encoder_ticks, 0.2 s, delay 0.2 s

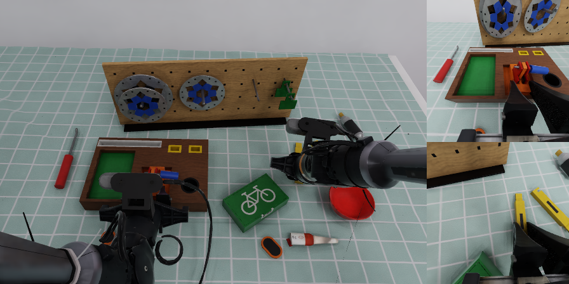R joints 27 111 -56 -62 20 92, 404 -172 13, 57 -9 -82, -16 -99 -1, 17. L joints -55 101 -29 -65 -48 22, 316 132 46, 85 0 -53, 0 -100 0, 29. Camera 34 32 551, 63 -2 -78, 0 -100 3
2359,3308,1408,1342,2281,3098,17,1417,3202,1718,1310,1497,2293,29

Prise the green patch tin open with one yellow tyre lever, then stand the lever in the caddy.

2358,3308,1404,1345,2281,3094,0,1418,3204,1729,1320,1487,2284,0
